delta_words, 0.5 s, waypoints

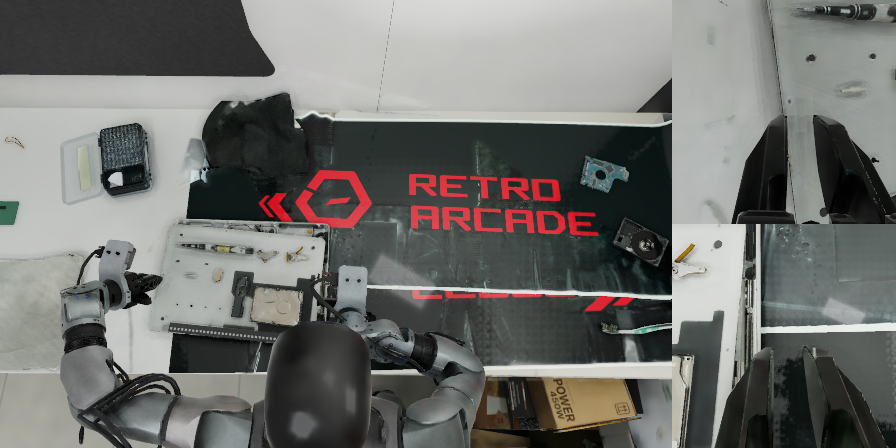R 24 964 235, -8 76 64, 99 15 -5, 15. L -339 971 262, 39 80 46, 92 -32 -23, 15. Camera 1025, 1 93 36, 100 -1 0

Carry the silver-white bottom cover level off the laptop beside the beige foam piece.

R left 18 down 3 away 8 tipaway 1 cw 1 tipleft 1 L left 6 up 4 away 8 tipaway 2 ccw 5 tipleft 3 close 1
